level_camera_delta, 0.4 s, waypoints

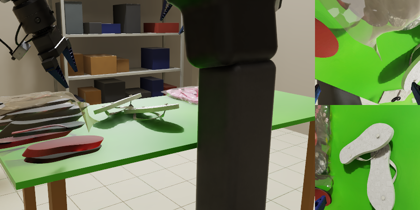R 53 4 1351, -56 83 -1, 70 48 54, 103. L -252 148 980, 31 91 28, 4 -30 95, 102. Camera 347, 0 23 97, 100 0 0

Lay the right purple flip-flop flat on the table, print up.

R500500500 L512489559521546513501
